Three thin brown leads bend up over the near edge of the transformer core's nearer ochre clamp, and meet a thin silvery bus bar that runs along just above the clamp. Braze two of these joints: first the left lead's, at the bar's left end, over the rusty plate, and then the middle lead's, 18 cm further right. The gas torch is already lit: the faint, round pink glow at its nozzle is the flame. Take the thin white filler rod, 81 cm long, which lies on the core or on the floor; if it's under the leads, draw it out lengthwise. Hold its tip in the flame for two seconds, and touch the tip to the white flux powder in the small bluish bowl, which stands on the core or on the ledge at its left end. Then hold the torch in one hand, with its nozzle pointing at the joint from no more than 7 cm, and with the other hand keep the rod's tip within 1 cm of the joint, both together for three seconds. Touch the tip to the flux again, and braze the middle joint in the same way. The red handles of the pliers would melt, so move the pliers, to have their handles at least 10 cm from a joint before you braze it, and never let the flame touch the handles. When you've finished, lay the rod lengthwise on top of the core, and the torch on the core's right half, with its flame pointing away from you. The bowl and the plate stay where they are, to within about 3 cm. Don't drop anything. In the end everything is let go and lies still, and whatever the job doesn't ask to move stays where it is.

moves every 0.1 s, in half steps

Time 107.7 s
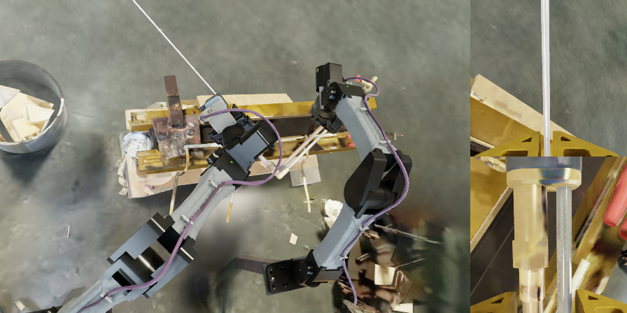C568 R652734335556583505564461434029 L565716330501552586564434539002

L494506497
L494508497
L494508497
L494508497
L494508497
L496506498
L498502498
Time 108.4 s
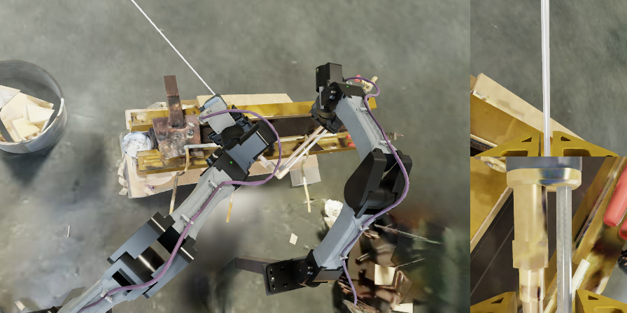C568 R652734335556583505564461434029 L565716329501552585564434539002

hold
hold
L498512500
L496526502
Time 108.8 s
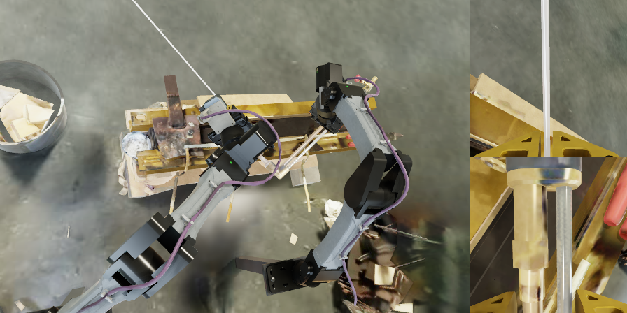C568 R652734335556583505564461434029 L565717329501552585565435539002

L498524502
L500526502498498500498
L502526504
L502530504
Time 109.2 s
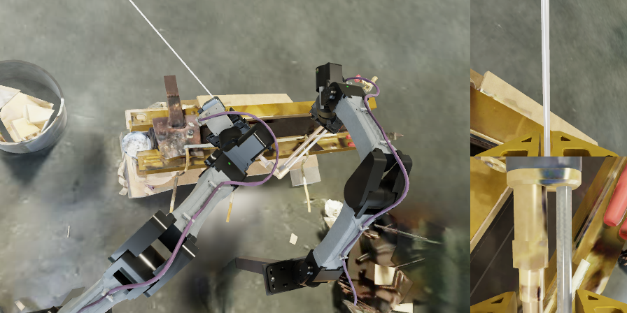C568 R652734335556583505564461434029 L565721329500553585566436540002

L502524504
L500520504
L500520502
L500520502
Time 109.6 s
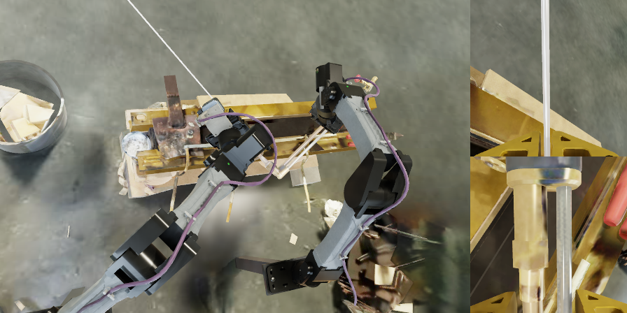C568 R652734335556583505564461434029 L565722329500553585566436540002

L500524502
L500526504
L500522504
L500516502
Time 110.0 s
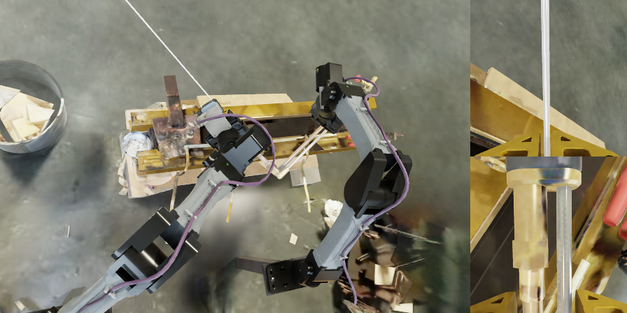C568 R652734335556583505564461434029 L565725329500553585566436540002

L500512502
L500510502
L500510502
L500510502
